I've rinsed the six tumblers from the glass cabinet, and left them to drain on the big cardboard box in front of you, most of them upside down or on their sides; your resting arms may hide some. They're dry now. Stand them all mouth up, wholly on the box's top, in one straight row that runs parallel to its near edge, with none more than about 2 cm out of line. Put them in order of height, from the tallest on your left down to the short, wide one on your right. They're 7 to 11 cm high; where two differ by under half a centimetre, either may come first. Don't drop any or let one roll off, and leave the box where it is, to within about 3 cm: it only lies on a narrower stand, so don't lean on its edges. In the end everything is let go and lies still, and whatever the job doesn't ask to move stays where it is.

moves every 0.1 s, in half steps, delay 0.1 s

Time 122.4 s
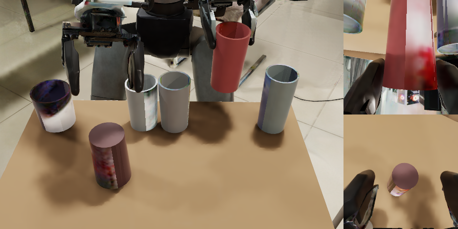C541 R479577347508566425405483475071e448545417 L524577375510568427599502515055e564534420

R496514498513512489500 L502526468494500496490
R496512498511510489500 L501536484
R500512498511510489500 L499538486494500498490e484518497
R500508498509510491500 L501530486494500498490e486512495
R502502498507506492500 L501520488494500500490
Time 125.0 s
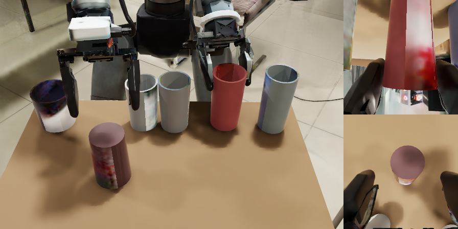C541 R477584347507576436401500489071e452545415 L525590372511566426599501515055e559540419

L500500500500500500510
L500500500500500500508
hold
hold
hold
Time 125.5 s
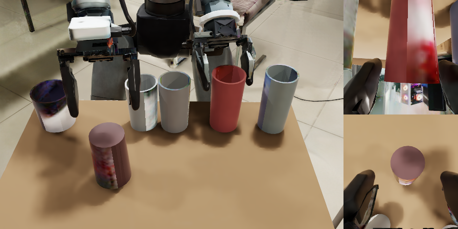C541 R477584347508576436401500489071e452545415 L524590372511566426599501515064e559539419

L499474514
L498446526
L493426536502498506500
L489424537501496512500
L490450529504490524500
L491472517505486535500
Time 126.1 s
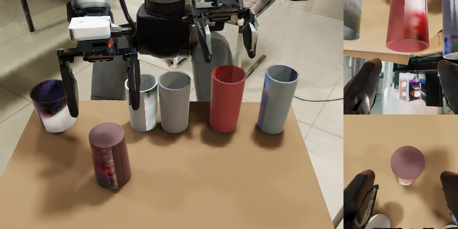C541 R477584347508576436401500489071e452545415 L524577377509566426598505517064e563535420

L493488508505482540500
L496490506505482542500
L494490506505480542500
L496490506505480542500
L494490506505482542500
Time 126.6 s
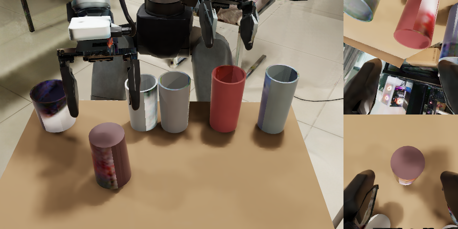C541 R477584347508576436401500489071e452545415 L524575378500570429589532532064e567536423

L498490504503480542500
L494488504503480542500
L494488504503480542500
L496488502505482542500
L498490502505482542500
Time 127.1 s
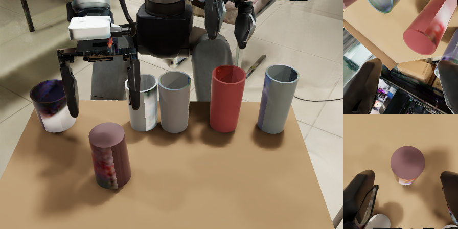C541 R477584347508576436401500489071e452545415 L523573379488570430568557545064e569538428

L496488502505480542500
L496488502503480542500
L496486502503480542500
L496488502503482542500
L496488498503482542500
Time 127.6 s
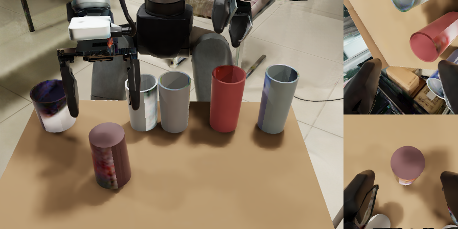C541 R477584347508576436401500489071e452545415 L522572379478567429544572554064e570541432

L498488496503480540500
L498490494503480540500
L496492494503480542500
L494494494503482542500
L495494492503482542500
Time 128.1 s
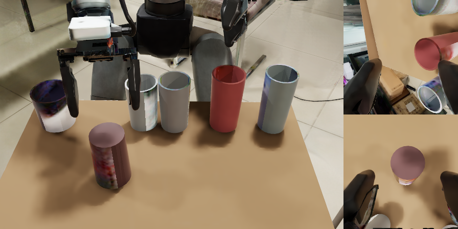C541 R477584347508576436401500489071e452545415 L522571378470561427512579561064e570544438

L496494496503482542500
L498496500503482542500
L498494506503482542500
L496492506503482542500
R501518488 L495492508503482542500
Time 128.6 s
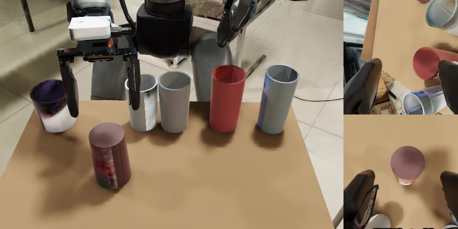C541 R477584347508576436401500489071e452545414 L522571378464553423479576562064e569550445

R502532478 L495490508501484540500e477530542
R498534480 L495492508500490528500e482522531
R493534483 L496490506498492522500
R495532486 L496494506500492520500
R497530484 L493498510502492522500
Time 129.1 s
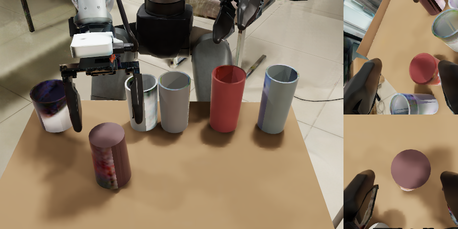C541 R479590343509576436401502489071e455544412 L522570379462545419456568559064e565554451

R495528488 L493496508502494520500
R493520491 L493496508501498514500
R492518493 L491496507501498514500
R495516492 L491500509501496516500
R497518492502500504500 L491500509502494520500
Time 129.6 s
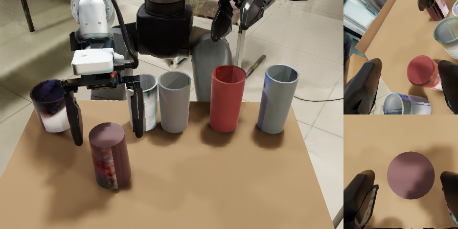C541 R479593341509576436401502489071e459542410 L522570379462542418447563557064e563556454

R495518492 L491500511502494520500
R494518494 L493500510503494518500
R492514495 L493500508503498512500
R492508499 L493498508501500508500
R494504500 L493502508
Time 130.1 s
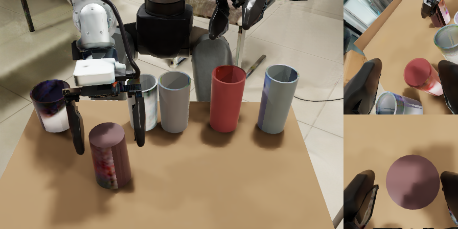C541 R478595340508577437401502490071e461541409 L522569380462539416440558555064e562557457

R496502500 L491502507
R496502500 L491500507
R496502500 L494502506
R496502500 L494500506
L496500504
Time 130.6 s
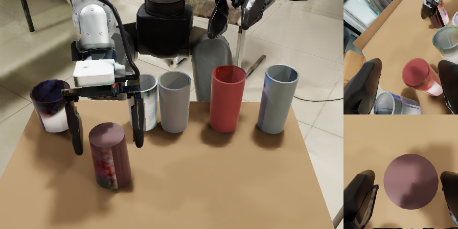C541 R478595340507577437401501489071e461541409 L522570380461539417439557555064e562557457

L496500502
hold
hold
hold
hold
R500500500500500500460 L500500500500500500510
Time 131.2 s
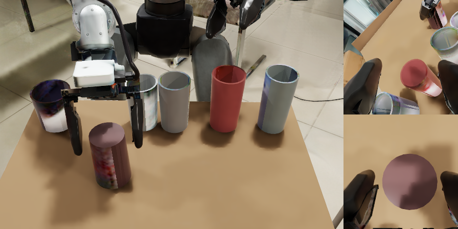C541 R478595340507577437401500489071e461541409 L521570381460539417439557556064e561557457

R500500500500500500460 L500500500500500500510
R500500500500500500460 L502500500500500500507
R500500502500500500460
R500500500500500500460
R500500500500500500460
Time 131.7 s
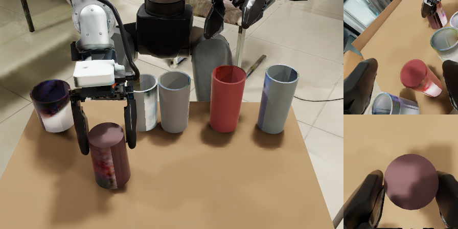C541 R478595340507577437401500489052e461541409 L521570381460539417439557556074e561558457

hold
R498478500 L499500492509498513500
R498456500 L495500484516498525500
R504446500501500488490 L494500475523496536500
R510452501502500474490 L496502476525496538500
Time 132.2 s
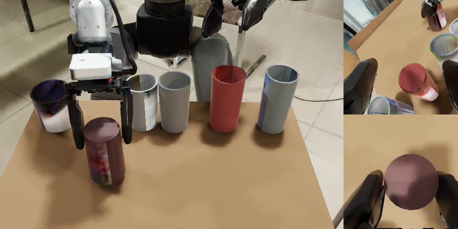C541 R477590340508577437401501489052e458541409 L520569378455539420431542559074e559559454

R508464503503502466490 L496502476525496538500
R508470501501502462490 L496504478525496538500
R512470499501502460490 L496502478525496538500
R510470499501502460490 L494502477527496538500
R508468499501502460490 L494502477527496538500
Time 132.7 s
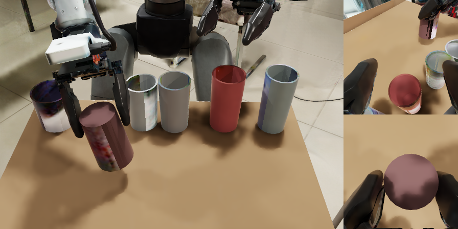C541 R477585340525574438404525491052e453540410 L519568372447539425421510561074e554561448

R506468498501502458490 L492502477527496538500
R508468499501502458490 L494502477525496540500
R506470498503502458490 L492500477525498540500
R504472502503502460490 L492500477525498540500
R504472502503504460490 L490498477525498540500
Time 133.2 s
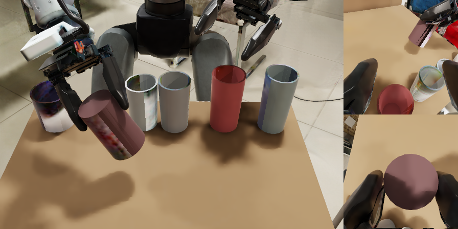C541 R478580340543566439413550492052e450540411 L518568367439535429421477557074e549561441

R510468501501504458490 L488498477525498540500
R510470503503502458490 L488498477525498540500
R508474507503502458490 L486498479525500540500
R509474509503504458490 L486496479525500540500
R513472509501504458490 L484494479525500540500
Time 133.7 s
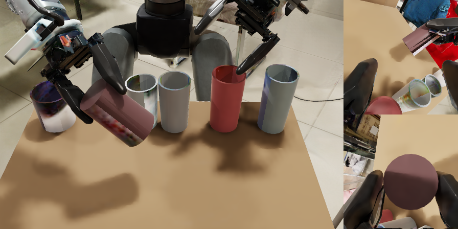C541 R480576342557556440428569495052e448540412 L517568362432530433429448548074e546560434

R514472507501504458490 L484494479523498542500
R517470509499502458490 L482494479523500542500
R515472509501502458490 L482492479523500542500
R515470509501502458490 L480490478523500540500
R513470509501502458490 L475490480523500542500
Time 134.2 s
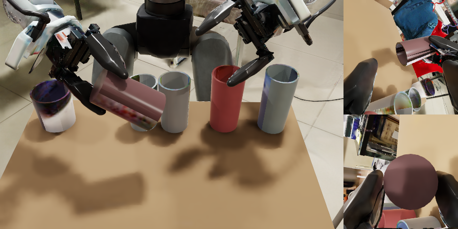C541 R483573344569540440447585497052e448542414 L515567357427521435447423535074e543557428

R513472509501504458490 L473488482523500542500
R511472509501504458490 L471488484523500542500
R511470509501504456490 L468486494523500540500
R509470509501504456490 L468484502521500540500
R509472509501502460490 L467482508519500538500
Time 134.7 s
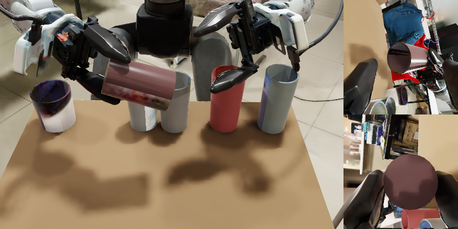C541 R486569346576522439472596500052e448544415 L511567355425511435471406517074e539555424

R508474507501502464490 L471480508516502533500
R506478506500502470490 L475480508512502529500
R506476504500504470490 L477480508510502527500
R504476506500504470490 L475480508510502527500
R504478506500504468490 L475482510512502527500
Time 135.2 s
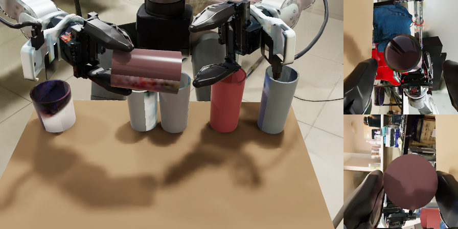C541 R488566348578507438492600501052e450545416 L508566356425502433494400503074e535556424

R502482504500502476490 L479484508507504519500
R498488500501502486490 L486486505501504510500
R496488498499502492490 L488486503498504504500
R498486498498502494490 L488488501498504502500
R496486498498502494490 L488486501496506502500
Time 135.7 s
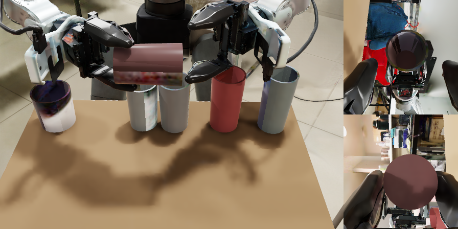C541 R488566349578503438497600502052e450546416 L507565357426501433500400499074e533556425

R496486498498502494490 L486486501496506502500
R498492498 L486488501496506502500
R498494498 L492490499
L494494500
hold
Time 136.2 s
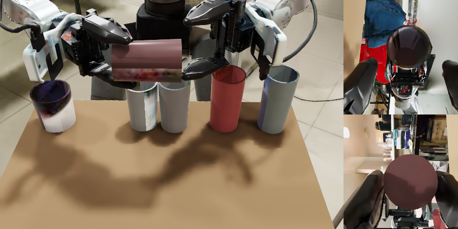C541 R488564348578501437500600501052e450546416 L505564357424499435500400501074e533555424

hold
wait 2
L487500487
L476500478
L472504474
L475508480
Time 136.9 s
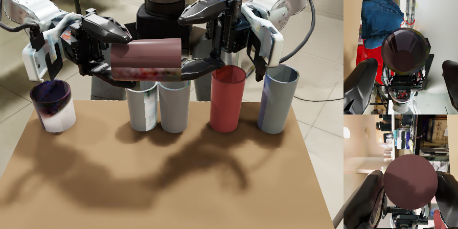C541 R488564348578501437500600501052e450546416 L503563354424498435501400502074e533554422

L479508484
L483508487
L483506489
L485506489504500498500
L487506489
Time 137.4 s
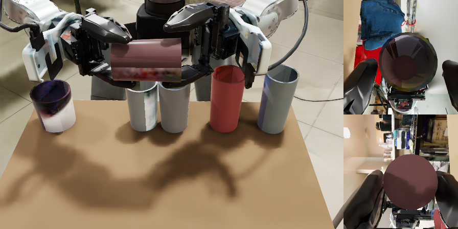C541 R488564348578501437500600501052e450546416 L499563351424498435501400502074e532552420

L487506491
L490506493
L496504496
L498504498
hold
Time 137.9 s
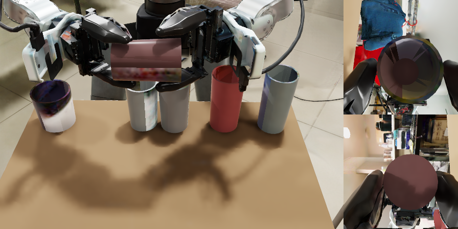C541 R488564348578501437500600501052e450546416 L497564349424499435501400500074e532550418

hold
hold
L500500500500500498460
L500500500500500500460
L502500500500500500460
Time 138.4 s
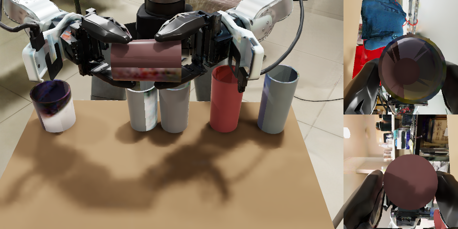C541 R488564348578501437500600501052e450546416 L497564349424500435500400500056e532550418

L500500500500500500460
L500500500500500500460
L500500500500500500460
hold
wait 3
R500502500500500500515
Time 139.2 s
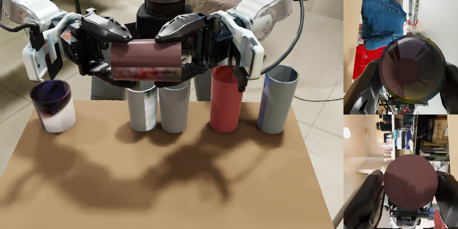C541 R488564348578501437500600501052e450546416 L497564349424500435500400500056e532550418

R500502500500500500515
R500502502500500500513
hold
hold
hold
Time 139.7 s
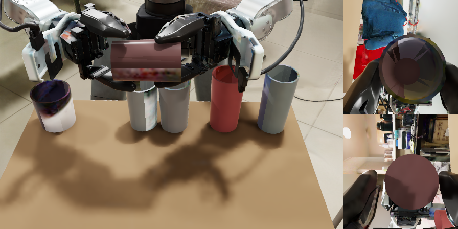C541 R488564348578500437500600501065e449547417 L497564349424500435500400500056e532550418

hold
R483502515
R466500529
R445494538
R437484539
R452486526
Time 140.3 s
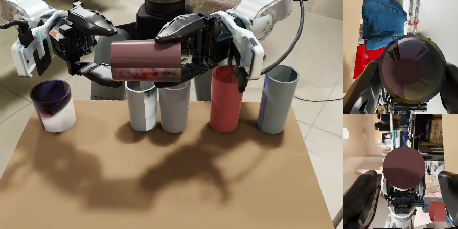C541 R479566354578503437498600502065e445548422 L497564349424500435500400500056e532550418

R469486514492500505500 L491492507491508489490
R474490504489504517500 L483488513484516479490
R470496504488508529500 L474488520478522470490
R472498500487508533500 L472496524478522466490
R472492496486508531500 L472496522476522466490
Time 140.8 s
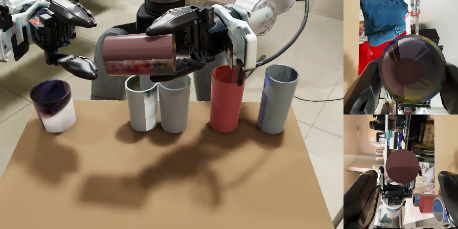C541 R474566357576510435484599497065e440549427 L493562352418504443488401511056e532550418

R472492494486508531500 L472500522476524466490
R470498496485510533500 L468504526476524466490
R470498494485510533500 L472502524477522464490
R469498492485510533500 L472500522474522466490
R469498492487510533500 L472504524476524466490
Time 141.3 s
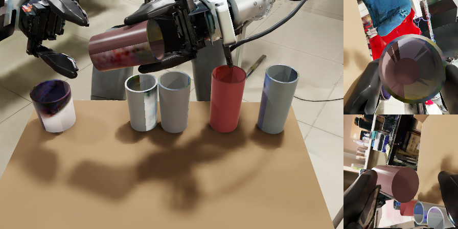C541 R468565356568521430460591488065e438549432 L486562358411517457467411533056e532549417

R469498492487510533500 L472504524476524466490
R469498492487510535500 L474500520474522466490
R467498491487510535500 L474502520474522466490
R467500491487510535500 L475502518474522466490
R469500492487510533500 L475504518474522466490
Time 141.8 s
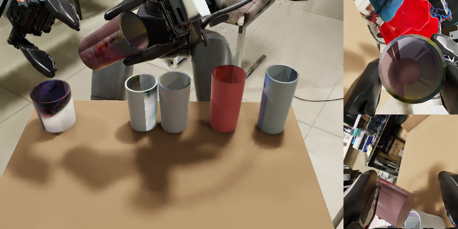C541 R463564355559530425440578484065e436549434 L481562362410530468457426552056e531548417

R469500492487510535500 L477504518474522466490
R471500492487508535500 L477506518474520466490
R469500492487508535500 L477506518474520466490
R469502490487510535500 L477508516474520466490
R469502492487510535500 L477508516474522468490
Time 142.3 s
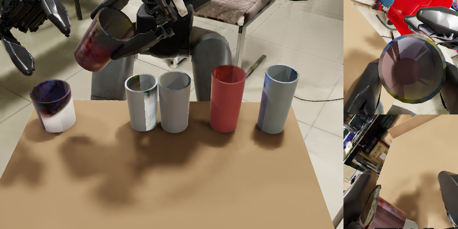C541 R458564354547535419422560481065e434548436 L475564367415547476452448571056e530546415

R467502491487510535500 L477510516474522468490
R467500491487510535500 L477512516474520468490
R467500491485510535500 L479516512474520468490
R467500491485508535500 L481520511472520468490
R465500491487510537500 L485524507472520468490
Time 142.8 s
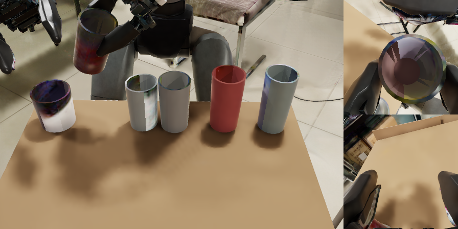C541 R453564352533537413409535481065e433548437 L469568372425563482457474587056e528543413

R465498489487510537500 L488528505474520468490
R467498491487510535500 L492530501474520470490
R467500491487510535500 L494532500474520470490
R468500494487508533500 L494550498480514478490
R468498494487508533500 L492566497485508485490
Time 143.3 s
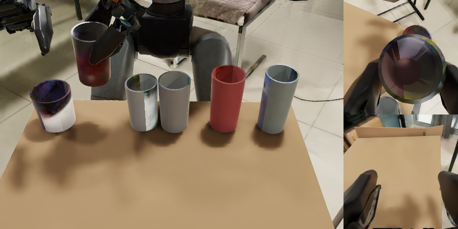C541 R448564350520536409402512483065e433547438 L467576374436575483469495595056e525542413

R472498494490508527500 L492566497488504493490
R480498496493506517500 L496560494492500495490
R486498499497504508500 L499550492494500498490
R488498499 L501544492
R488498501 L503538492
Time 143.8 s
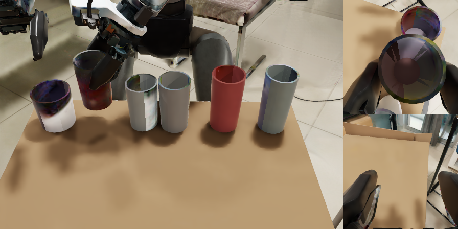C541 R447564350516535408401503484065e433547438 L467589375438576482470498595056e523544415

R488498501 L500528494
R490498499 L498522494
R492496499 L498520496
R494498500 L500518496
L500516496
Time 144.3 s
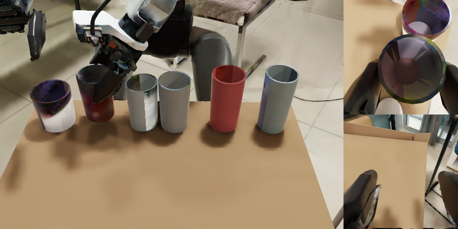C541 R446564350514535407401502485065e432547439 L467593374438576482470498595056e521544416

L500518498
L498518498
L498512498
L498506498
L498498494
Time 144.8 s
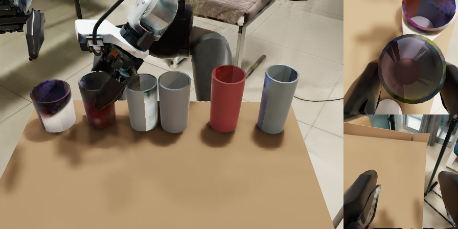C541 R446564350514535407401502486065e432547439 L467596375438576482470498595056e520544417

L498498496
L498498496
L496496496
L498498496
L498498498
